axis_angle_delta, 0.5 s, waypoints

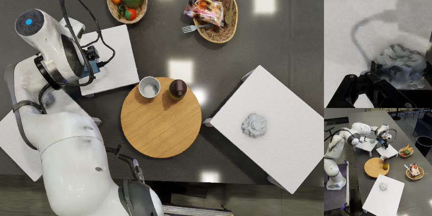R 635 337 83, 1 0 -100, -39 92 -1, 75. Camera 425 20 899, 8 2 -100, 8 -100 -1

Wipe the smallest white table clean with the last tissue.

position: 0.3 -3.1 -0.8; rotation: 0.14 0.65 -0.75 1.5; gripper: 3.5
